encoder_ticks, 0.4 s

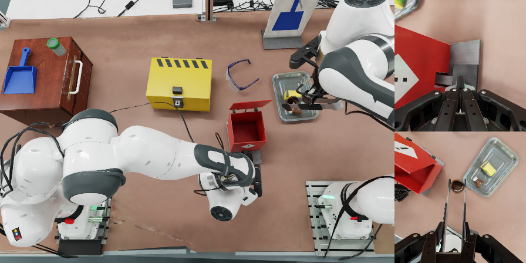R joints 16 -30 15 -139 5 101 -10, 297 -345 335, -12 -12 -99, 60 -80 2, 42. L joints -66 45 -19 -105 97 136 -70, 167 -161 26, 61 -38 -70, -78 -12 -62, 0. Camera -39 5 1038, 32 4 -95, -1 -100 -5
2231,1703,2215,462,2101,3194,1933,42,1296,2557,1829,855,3149,3590,1251,0

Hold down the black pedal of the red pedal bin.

2260,1621,2269,419,2190,3175,2079,1,1298,2576,1831,864,3148,3595,1250,0
